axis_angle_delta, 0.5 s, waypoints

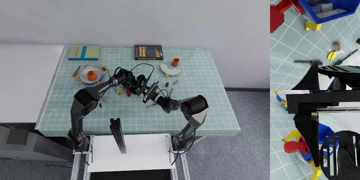R 321 -78 149, 73 65 -19, 66 -60 45, 20. L 333 -69 141, 18 -46 -87, 66 -60 46, 79. Camera -194 -8 968, 52 -2 -85, -1 -100 2

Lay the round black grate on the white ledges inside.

right position: -0.1 0.0 -0.1; rotation: -0.10 0.40 0.91 0.3; gripper: 0.0
left position: 0.0 0.0 0.0; rotation: -0.65 0.07 0.76 0.2; gripper: 9.1
